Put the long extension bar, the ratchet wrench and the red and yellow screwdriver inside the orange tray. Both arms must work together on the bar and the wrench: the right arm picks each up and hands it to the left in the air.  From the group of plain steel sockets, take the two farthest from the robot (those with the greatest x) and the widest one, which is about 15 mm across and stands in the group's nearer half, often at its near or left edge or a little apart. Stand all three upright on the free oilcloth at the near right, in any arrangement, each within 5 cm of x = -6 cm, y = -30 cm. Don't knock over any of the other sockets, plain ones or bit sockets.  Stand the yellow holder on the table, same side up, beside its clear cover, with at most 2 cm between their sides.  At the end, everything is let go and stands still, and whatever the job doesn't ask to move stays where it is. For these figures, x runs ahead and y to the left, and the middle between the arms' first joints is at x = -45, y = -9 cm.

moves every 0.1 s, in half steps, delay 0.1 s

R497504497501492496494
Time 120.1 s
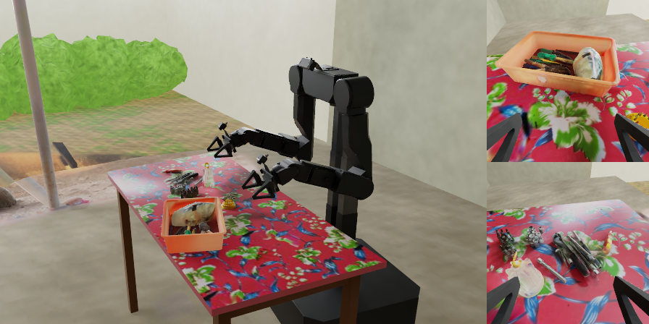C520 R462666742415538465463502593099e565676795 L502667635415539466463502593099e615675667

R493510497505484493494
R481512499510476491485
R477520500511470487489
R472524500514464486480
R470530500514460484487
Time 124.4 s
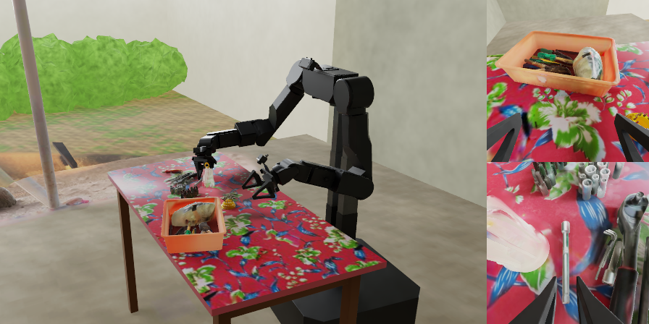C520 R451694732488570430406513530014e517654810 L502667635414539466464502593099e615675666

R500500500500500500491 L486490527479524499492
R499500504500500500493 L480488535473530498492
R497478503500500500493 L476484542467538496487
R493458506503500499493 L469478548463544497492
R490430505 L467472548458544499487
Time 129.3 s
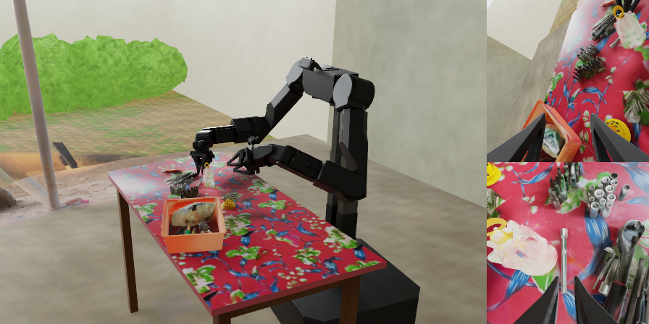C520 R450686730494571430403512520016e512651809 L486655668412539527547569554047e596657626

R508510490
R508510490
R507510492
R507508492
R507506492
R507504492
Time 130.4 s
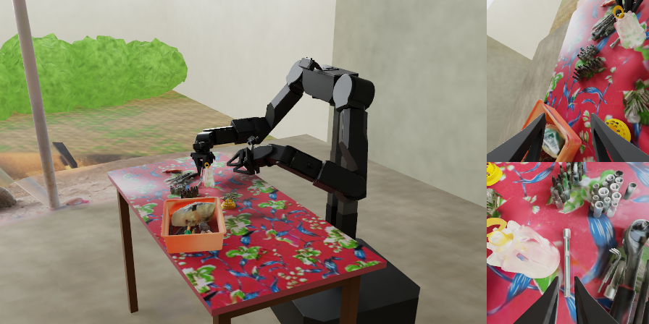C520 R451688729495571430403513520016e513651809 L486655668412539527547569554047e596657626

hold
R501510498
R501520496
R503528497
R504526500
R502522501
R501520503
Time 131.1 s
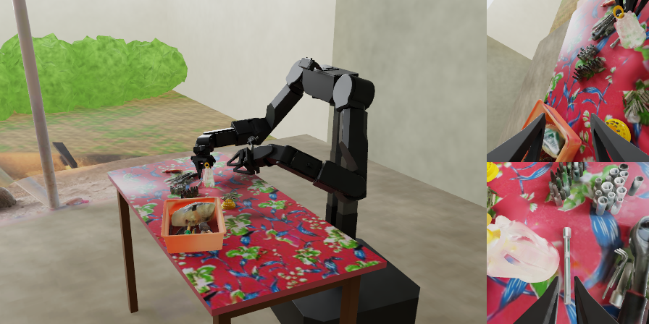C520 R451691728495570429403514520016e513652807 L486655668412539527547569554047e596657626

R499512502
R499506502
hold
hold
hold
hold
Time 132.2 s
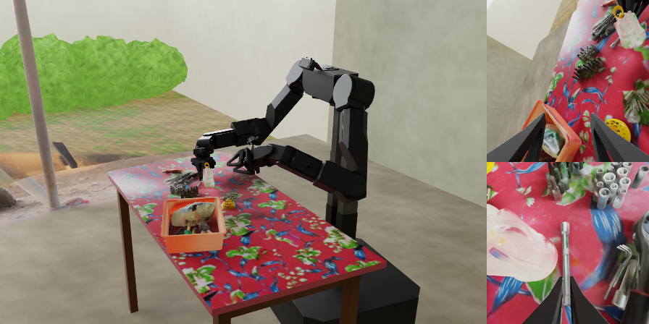C520 R452694728495571429403514520007e513652807 L486655668412539527547569554047e596657626

R500500500500500500493
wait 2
R493480502
R486462503
R482438504
R477414504
R477388498497492514493
R477376498499484519493
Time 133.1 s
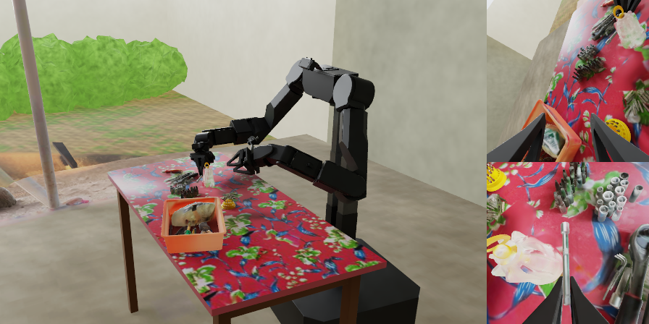C520 R452685726499571430403517519007e511650806 L486655668412539527547569554047e596657626

R485370482499476525493
R501376462500470530493
R536414437498470527493 L495498507494508500500
R559442417497470525493 L492494516487516500500
R578460401498468523493 L481488523478524500492
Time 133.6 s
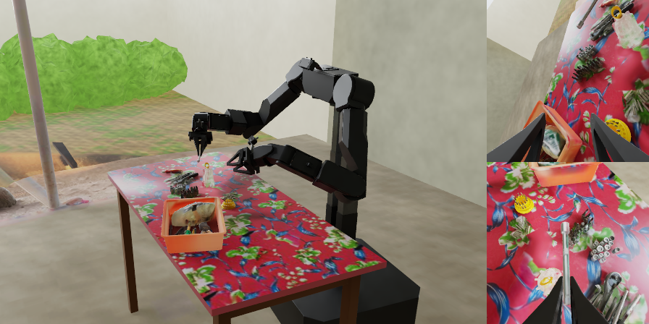C520 R453660717500571429400499498007e503643804 L485654669413540528549571551047e594656625

R582464394497468520493 L477492534473530498492
R566462416495474519493e483496460 L471498536473530498491
R550464435496480518493e481490470 L468500535475528499500
R534476461500486513493 L465514536482520496495
R525480469499490508493 L458520538488514498500
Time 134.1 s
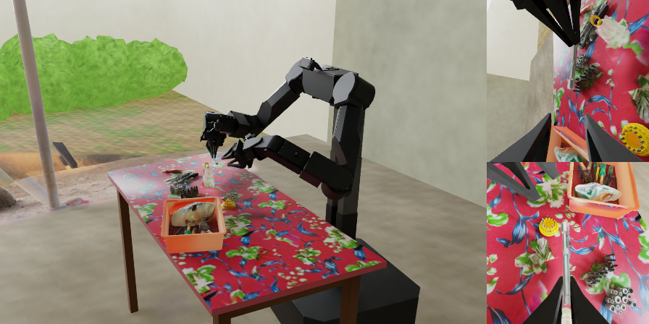C520 R469656698506571429404485477007e500645794 L479651675420546538557579522035e581648620

R513486483498494506493 L464524540495510496500
R502486494 L472526534500506496500
R497488501 L484518520
R497488501 L494514515
R497488501 L500508513
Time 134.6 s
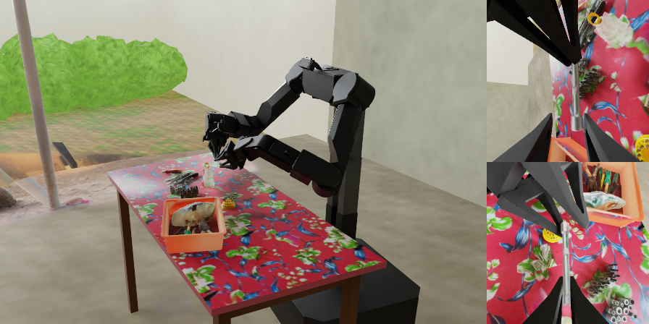C520 R471655694507571430405484474007e500645792 L473655679422549539558580516033e573646622

R497488501 L500506513
R497490501 L500506513
R497494501 L500506513
L500504511
L500502506
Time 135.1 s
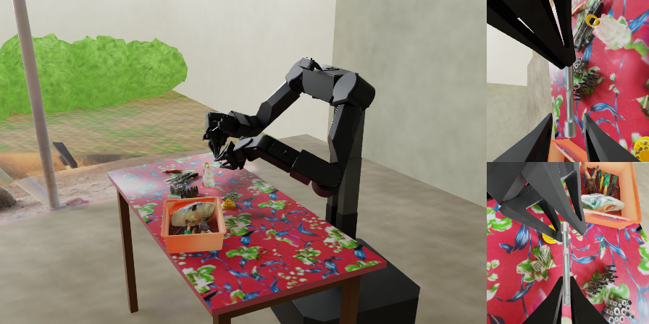C520 R471654694507570429405483474007e500645791 L473655680423549540559579516033e573647622

hold
hold
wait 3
L500500500500500500468
L499500502500500500468
L499500502500500500482
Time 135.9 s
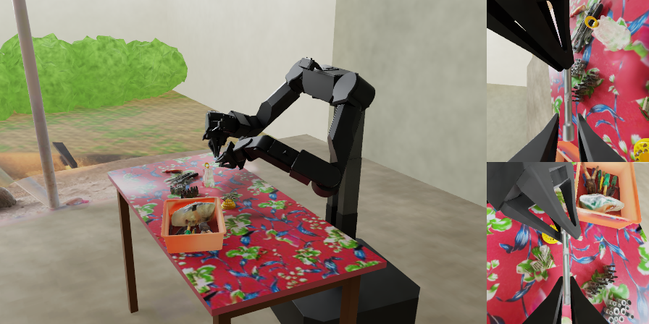C520 R471654694507570429405483474007e500645791 L473656681423549541559579516013e572647622

L499500502500500500493
L500500500500500500494
L499500502500500500494
L500500500
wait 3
R502500501500500500516
R500500500500500500516
R500500500500500500514
hold
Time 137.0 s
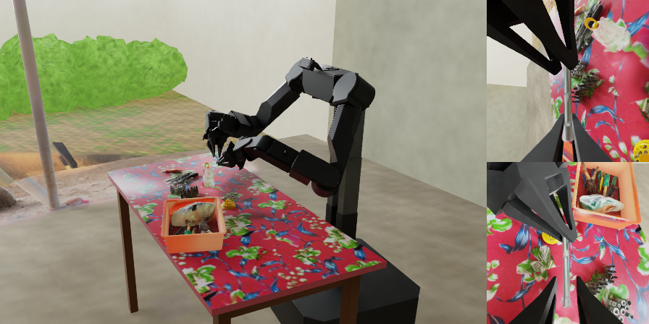C520 R471653694507570429405482474021e500644792 L473656681423549541559579516008e572647623

hold
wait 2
R494490521502502501500 L506500472503498499494
R492476540503506499500 L511500448503496499494
R470494570506522496500 L502508409510480491494
R454518583508536495500 L490508390520468482494
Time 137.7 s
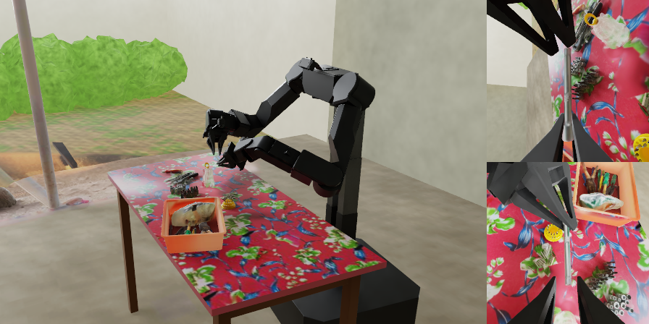C520 R470651698505571430404484477022e500644795 L473655677423549541559579517008e574646621

R446544593512546490500e528500579 L480520377527458474494
R449558596513548488500e531500576 L475524367530452471494
R445556601515548489500 L471526359533448470494
R452558593514548486500 L470524363535448470494
R449556592513548488500 L468522368536448471494
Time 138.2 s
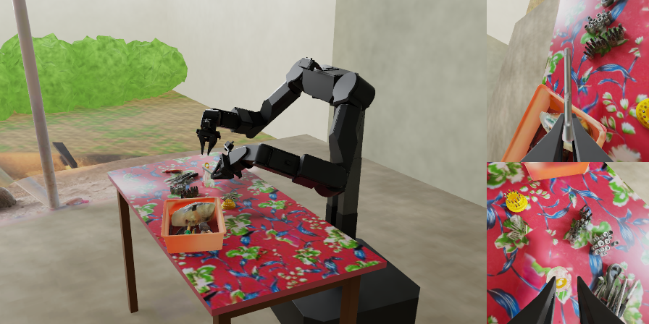C520 R456660719485577439402494516022e506644810 L469660648424560525561555556008e577645619

R445552597513550488500 L463512371536448473494
R444556599514550486505 L465514370536448473494
R447560597512550485505e513492533 L467518370536448473494
R470566570509536488500e514498525 L469522371536448471494
R493574547511522493500 L470522376538450472494
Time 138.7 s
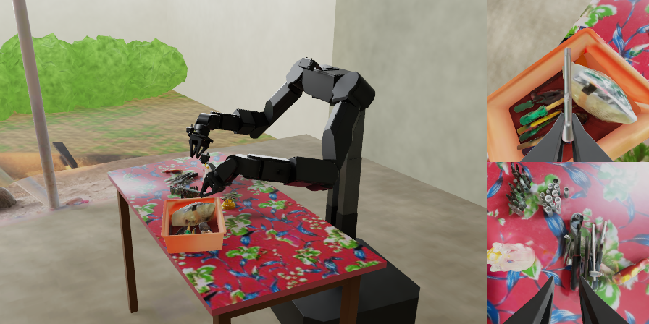C520 R442670740469584455417500555026e511646816 L461664616433574511538521590008e569641619

R514584514507510494500 L476556410531462480494
R519582494501500492500 L486592441522474487494
R515566489500498494500 L503612480511488487494
R512556492 L513608500509496488494
R513538494 L506570507504500495494
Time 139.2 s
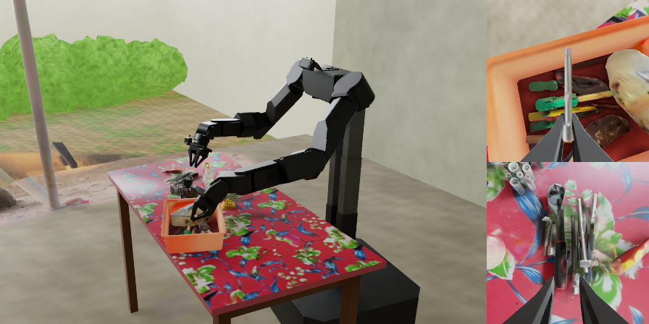C520 R441684744467585460421498562026e514647818 L456678598439579509516501599008e558631619

R514526492 L502548507
R512518492 L498520506
R510516491 L496504505
R509514493 L496498505
R506508496 L496498505
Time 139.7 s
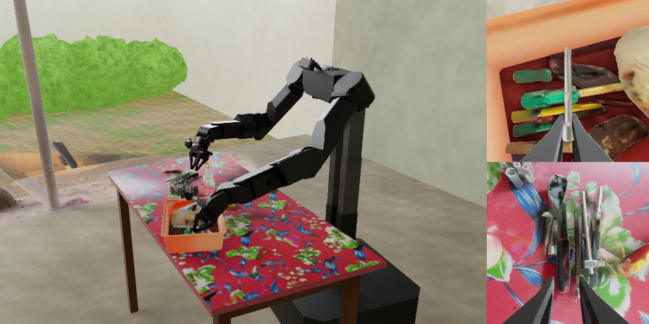C520 R442687744468586460421499561026e514648817 L457686599441580509516500599008e556631619

L496500505
L496500505
L498500506
L499500504
hold
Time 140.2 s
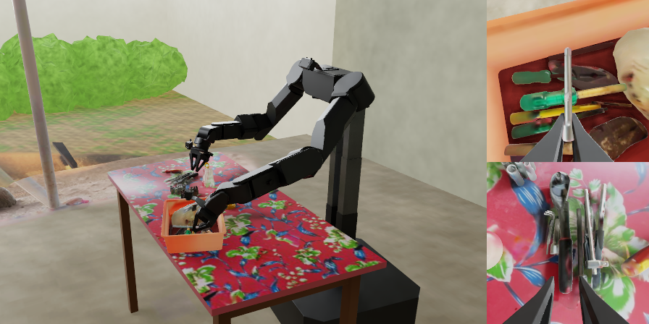C520 R442688743469586460421500561026e514648817 L457686599441580510516500599008e555630620

hold
R502510501 L499500502500500500514
R502522501500504500500 L499500502500500500513
R504528501 L500502500500500500511
R505526498
R500518500 L503484499
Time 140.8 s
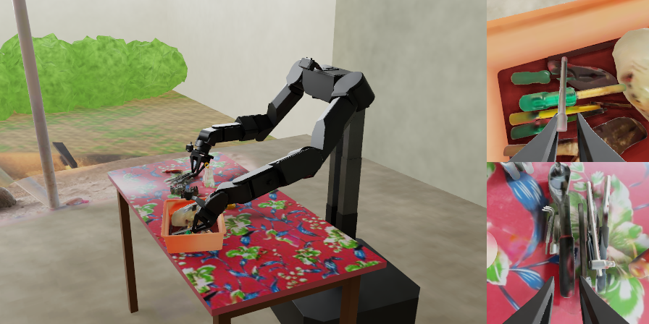C520 R443691743468586460422500562026e515650816 L457686599441580510516500599019e556630620

R497514501 L500466500
R499510502 L494442500
R502506501 L498440495
L503432491
L506424485
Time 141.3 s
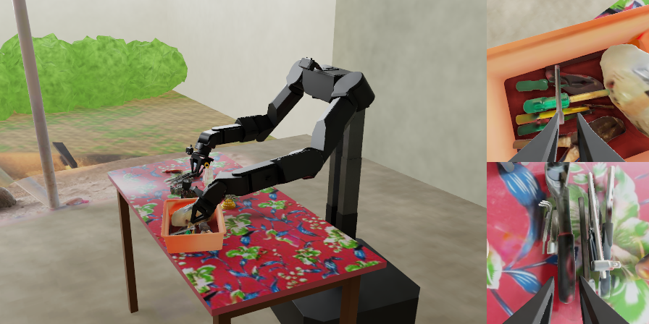C520 R443694744468586461422500563026e516650816 L456677602443581510518500598019e556631620

L504432484500498506500
L503446486500498506500
L503470486
L504482484
L506492483
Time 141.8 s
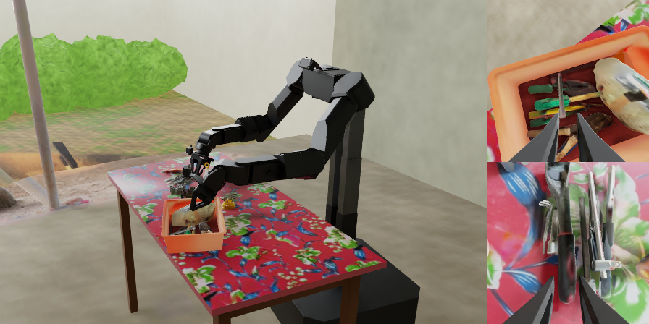C520 R443694744468586461422500563026e516650816 L456667602442581510518501598019e558632619

L508494484
L508494484
L506492485
L504494489
L501496496
hold
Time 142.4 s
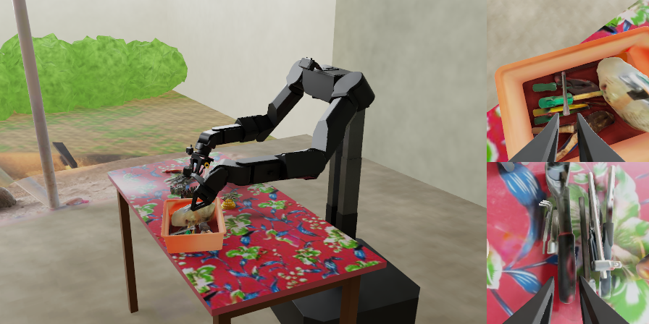C520 R443694744468586461422500563026e516650816 L457666600441580510517501599019e558632618

hold
hold
hold
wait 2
R499500502500500500473
R500500500500500500473
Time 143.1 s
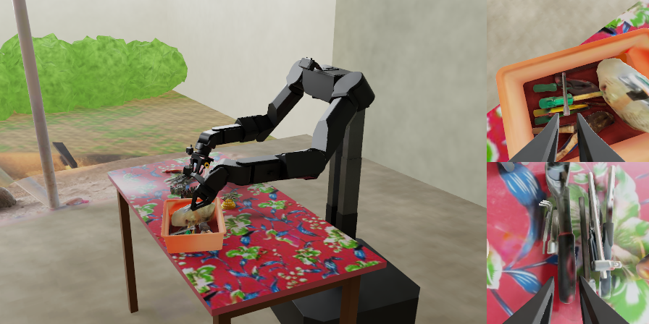C520 R443694743468586461422500563022e516650816 L457666600440580510517501599019e559632618

R500500500500500500483
R500500500500500500483
R499500502500500500483
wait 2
R500476500 L505498521494508504500
R499454502 L511494540488516508500
R496426500 L520488573482526515506
R492410499 L523480592475534521506
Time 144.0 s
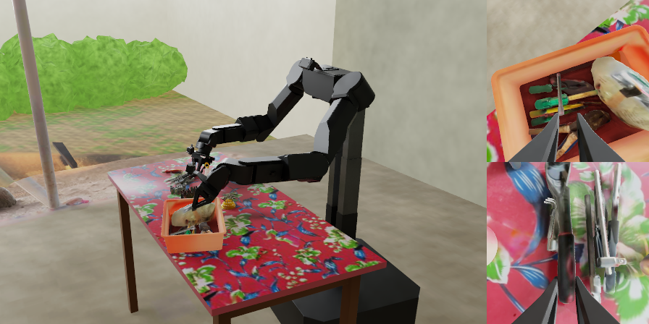C520 R445692743471588462421501562017e515650816 L458665604438578510523506597019e562636619

R497386480498484512490 L528472615469544527508
R507372460498466516490 L530468626464548529505
R522376436499454519490 L534470639462550528507
R531388424500450517490 L534470643462552528505
R547416409501448515490e441452476 L535470641462552528508
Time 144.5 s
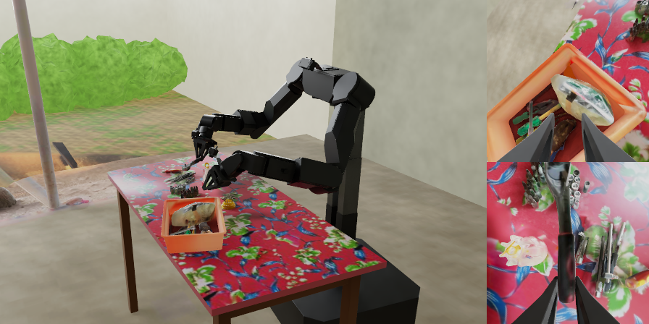C520 R450670732477586455409497541017e509645814 L466660631426565516550537578030e574646621

R550434395501450515490e438452460 L537472640462552528506
R562452386501446515490 L537474640462550528508
R562460380500448513490 L539476643464550527505
R558468391499456508490 L535478628469546525506
R545472408499462508490e453458438 L531484612473540522500
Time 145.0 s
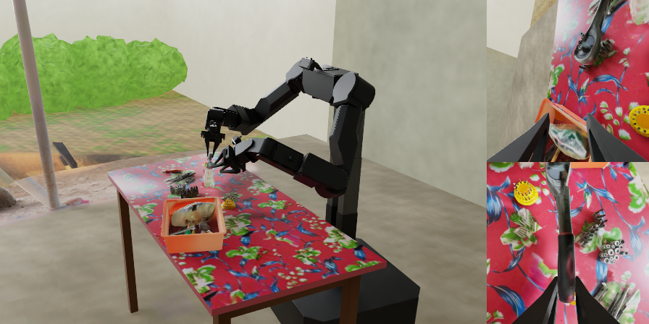C520 R465658706489585448401486496017e497637803 L474653663420553530560570537040e578649622

R522482446500476506490e461452466 L508502586480528514500
R509486469504484506490 L487514574486520508500
R500492487 L470520551492510504500
R495488490 L464514538497506501500
R497490497e490480503 L474514514
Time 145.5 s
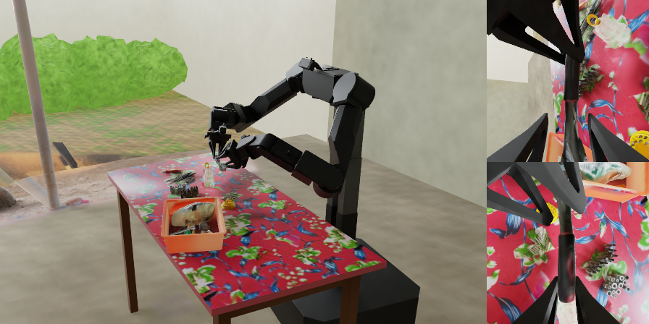C520 R471656695495585448404482480017e491631794 L474654680422549538558580517042e575649624

R496490499e490480505 L485510505
R492490505 L491506507
R488492510 L493504508
R488492508 L493504508
R489492507 L493504508
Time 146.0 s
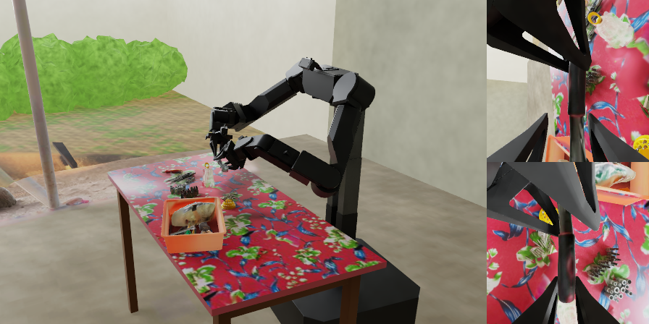C520 R472656694497586448404483478017e490630793 L473655680422550537559579517042e573649625

R492494504 L493502506
L497502503
hold
hold
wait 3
L500498500500500500460
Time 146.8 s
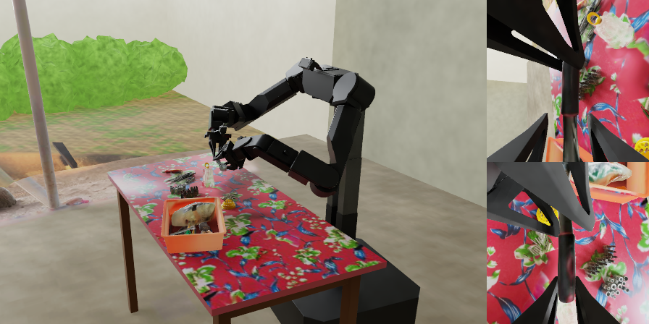C520 R471656695496586448404482479017e489629794 L472656681422550537559579516042e572649625

L500498500500500500460
L500498500502500501472
L500498500502500501487
L500500500500500500488
R502504501 L500500500500500500488
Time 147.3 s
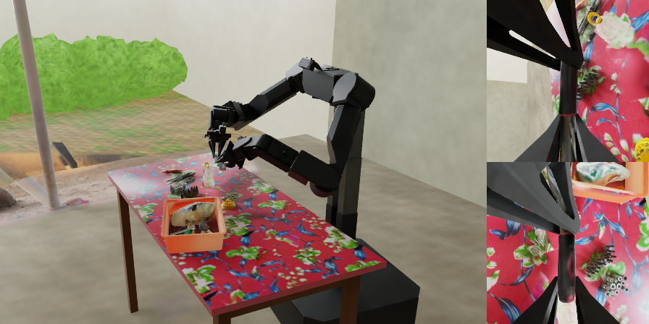C520 R471655695495585448404482479017e489629794 L472656681422550537559579516014e572649625

R502504501
hold
hold
hold
R502502501500500500517
R502502501500500500517
R500500500500500500515
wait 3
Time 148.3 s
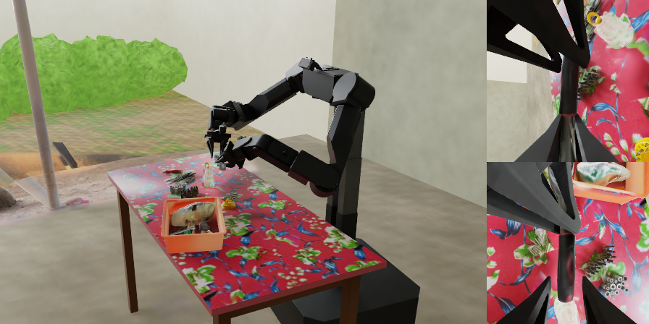C520 R471655695495585448404482479032e490628795 L472656681422550537559579516013e572649624

hold
R496484516500506500500 L505500476502498501490
R492468533500510500500 L509500452
R477478549500526500500 L503508412505482491490
R463498554500540500500e510490553 L492510378512466485490
R462524556503546499500e515498551 L480514364522456481490
R457532563507550498500 L476522352526450476490
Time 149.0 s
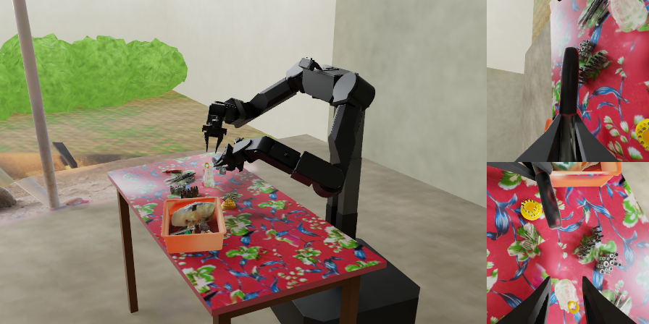C520 R464652704484585450401484503032e491628802 L471655667421552532560574529013e575648622

R464536555504550495500 L470524339527446474490
R466536551501548496500 L470522341527444474490
R457528557501550498500 L466514344528444476490
R454528560503552499500e510502519 L462504351529446479490
R457530559503552497500e504498512 L464510352530446477490
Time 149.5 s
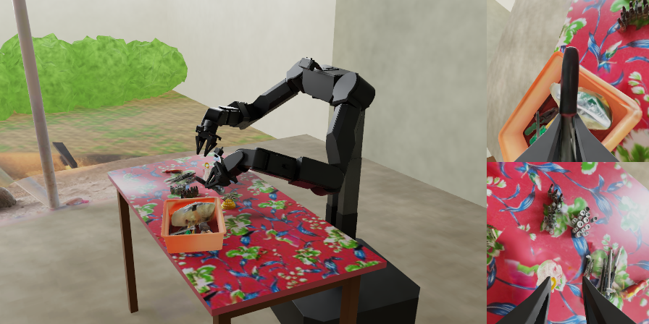C520 R452660719466587464413486548032e496632808 L464662631425566509552550570013e574646622

R457532559505550498500 L466514351533446476490
R456534554503552497500 L469518354533446476490
R456544554505554493500 L470522357532446478490
R458544549503552493500e496506482 L481556401523464483490
R456536537500552496500e489502472 L491592443515478489490
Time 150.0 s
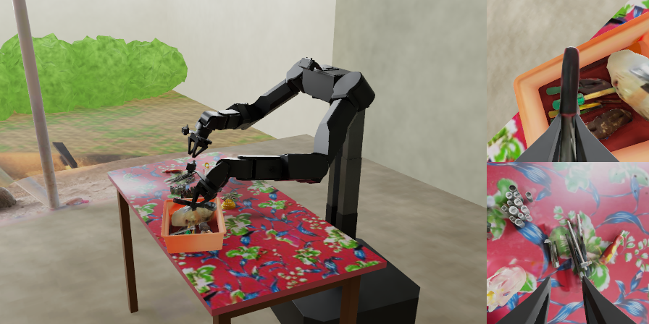C520 R439667736455588488446484583032e497633810 L456665597437578495521523595013e560636620

R455534541503550497500 L505606481508490490490
R456534539504550495500 L512602502506498489490
R456538537502552494505 L509566503502500494490
R454538538501552496505 L505540498
R461552530500542496500e484500451 L500514496
